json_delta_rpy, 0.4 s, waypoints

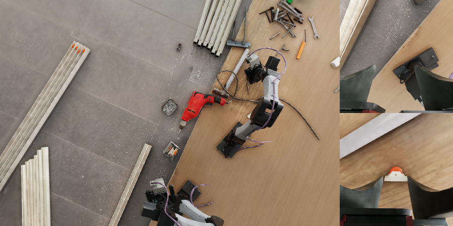R 159 -593 20, 40 -10 -91, -27 -96 -1, 56. L 130 251 179, 33 -25 -91, -59 -81 1, 87. Camera 340 -57 1449, 3 -3 -100, -75 -66 0

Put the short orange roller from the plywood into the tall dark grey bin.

{"right": {"position": {"x": 2.7, "y": -7.4, "z": 36.3}, "rotation": {"roll": -5.0, "pitch": -1.7, "yaw": 0.0}, "grip": 0.42}, "left": {"position": {"x": 0.1, "y": -0.1, "z": 0.2}, "rotation": {"roll": -0.1, "pitch": -0.1, "yaw": 0.0}}}
